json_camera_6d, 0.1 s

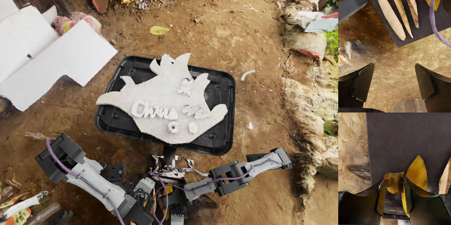R 42 528 990, -6 88 47, -100 -7 0, 35. L -160 407 788, 0 37 93, 83 51 -20, 86. Camera 910, 5 -43 -90
{"right": {"position": [0.042, 0.528, 0.990], "rotation": [-0.031, 0.466, -0.884, -0.998, -0.067, 0.000], "gripper": 0.035}, "left": {"position": [-0.160, 0.407, 0.788], "rotation": [0.552, -0.774, 0.309, 0.834, 0.514, -0.201], "gripper": 0.086}}

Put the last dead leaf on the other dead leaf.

{"right": {"position": [0.056, 0.537, 1.001], "rotation": [-0.041, 0.460, -0.887, -0.999, -0.031, 0.029], "gripper": 0.034}, "left": {"position": [-0.160, 0.407, 0.788], "rotation": [0.552, -0.774, 0.309, 0.834, 0.514, -0.201], "gripper": 0.087}}
